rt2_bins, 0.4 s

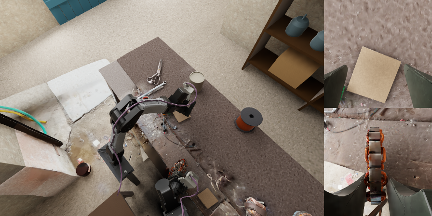R 187 23 87, 81 32 -49, 16 -93 -34, 28. L 495 276 61, 72 1 -69, 14 -98 13, 87. Camera 33 -31 972, 34 38 -86, 74 -67 0

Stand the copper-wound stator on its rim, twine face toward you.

0 133 120 132 83 141 159 220 128 129 128 129 128 128 0
